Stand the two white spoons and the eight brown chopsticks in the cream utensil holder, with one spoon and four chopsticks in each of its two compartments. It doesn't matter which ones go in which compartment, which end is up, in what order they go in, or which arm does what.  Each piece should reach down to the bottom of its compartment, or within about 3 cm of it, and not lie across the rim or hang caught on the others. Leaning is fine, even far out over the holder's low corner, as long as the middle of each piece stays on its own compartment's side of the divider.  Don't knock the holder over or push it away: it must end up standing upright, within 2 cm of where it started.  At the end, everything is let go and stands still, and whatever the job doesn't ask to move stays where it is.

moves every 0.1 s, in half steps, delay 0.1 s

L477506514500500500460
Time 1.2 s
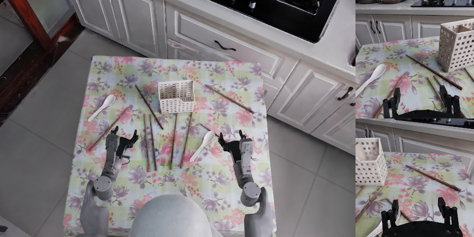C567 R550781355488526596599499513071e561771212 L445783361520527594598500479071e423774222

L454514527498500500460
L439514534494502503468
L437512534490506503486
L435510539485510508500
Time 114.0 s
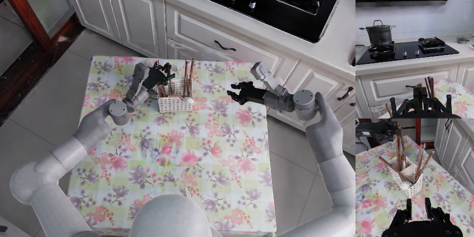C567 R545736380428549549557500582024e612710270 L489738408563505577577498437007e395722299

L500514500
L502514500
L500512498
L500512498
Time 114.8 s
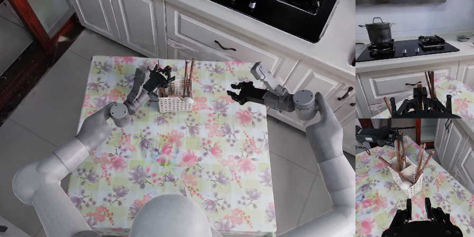C567 R545736380428549549557500582024e612710270 L489743408563505577577498437007e395724299

L500510498e502514498
L500506500
hold
hold
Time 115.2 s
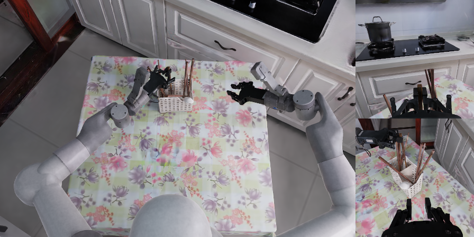C567 R545736380428549549557500582024e612710270 L490744408563505577577498437007e396725299

hold
L500502500500500500520
L500502500500500500520
L500500500500500500515
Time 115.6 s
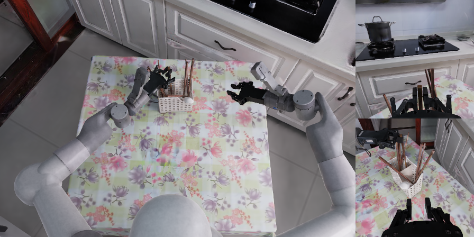C567 R545736380428549549557500582024e612710270 L490744408563505577577498437016e396725299

hold
hold
hold
hold
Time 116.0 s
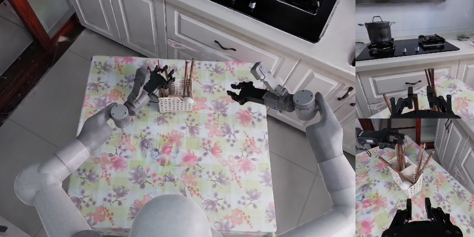C567 R545736380428549549557500582024e612710270 L490744408563505577577498437025e395725299

L491472489
L482446480
L465438475498502502500
L459446468497504506500
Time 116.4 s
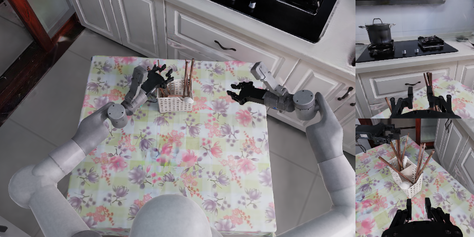C567 R545736380428549549557500582024e612710270 L487738405564506576577498436025e392722297

L448458465495504509500
L446468461491506511500
L442480460491506511500
L442484460493504511500e459486450
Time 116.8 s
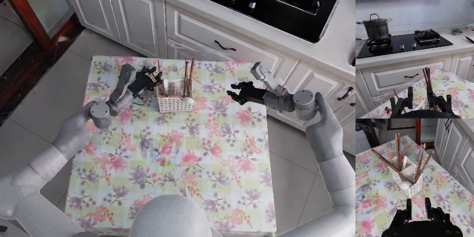C567 R545736380428549549557500582024e612710270 L478731397567515573574499433025e382716289

L440498460491504511500e463492449
L442502460491506509500
L442508462491506511500
L448504467491506511500
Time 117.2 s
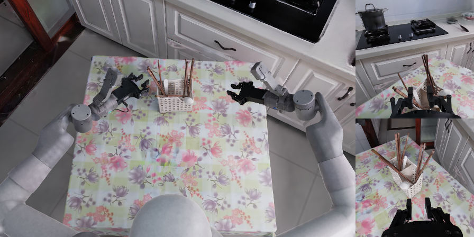C567 R545736380428549549557500582024e612710270 L466731388569525568570500429025e375713279

L468502481495502507500
L475502486497502506500
L474508480493506509500
L479504488495502507500
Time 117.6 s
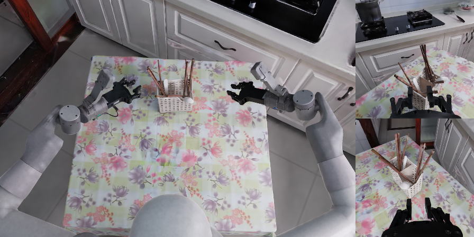C567 R545736380428549549557500582024e612710270 L460732383570532564568501426025e373711274

L481502492495502507500
L481506488491504511500
L481502496495502507500
L485500495497502506500
